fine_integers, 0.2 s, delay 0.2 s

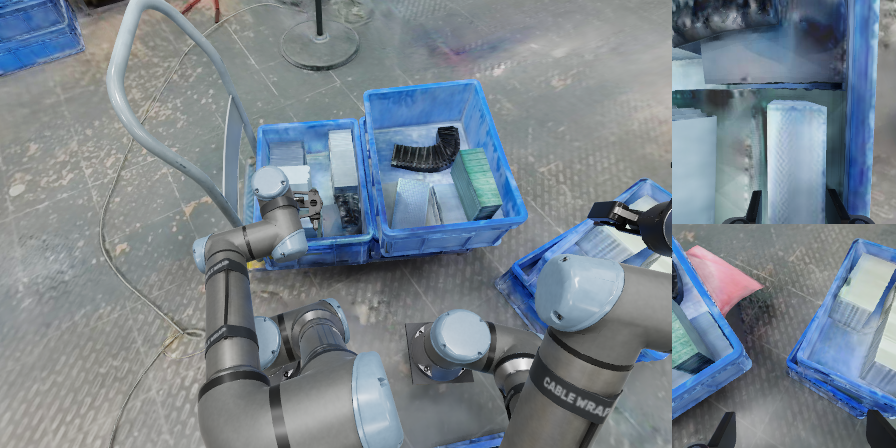R 93 -431 728, 43 -25 -87, -51 -86 0, 88. L 336 165 344, 20 -3 -98, -98 -4 -20, 47. Camera -168 46 1261, 48 -1 -88, -4 -100 -1
9330,-43123,72762,28103,-7677,7474,8754,33647,16489,34380,-21665,20891,-2516,4704

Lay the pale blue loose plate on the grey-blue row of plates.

9316,-43128,72737,28106,-7675,7472,8760,34929,14318,44483,-21677,20927,-2476,4713
